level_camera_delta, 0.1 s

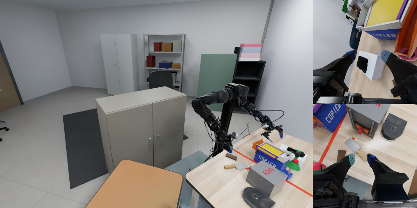R 521 693 819, 55 76 -36, -55 0 -83, 30. L 919 688 936, -5 40 -91, -53 77 36, 65. Camera 843, 0 39 92, 100 0 0

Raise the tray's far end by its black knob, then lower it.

R500500500 L506496469500507490501
